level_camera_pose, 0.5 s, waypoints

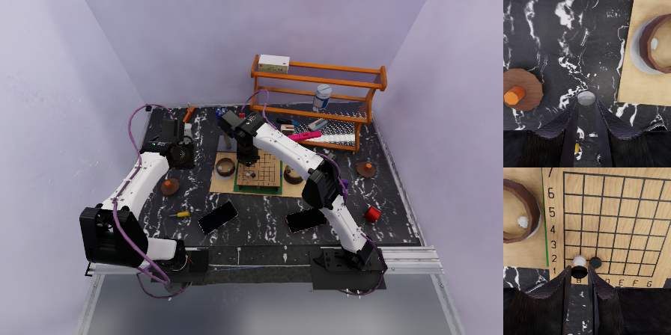R -41 722 453, -2 93 36, 100 3 -1, 16. L -259 713 438, -1 85 53, 100 1 1, 16. Camera 845, -3 86 51, 100 4 0
R490681363498593536600503499016 L435678359499585553600501501016

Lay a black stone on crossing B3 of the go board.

R490686363500594533600500499000 L435678359499585553600501501000
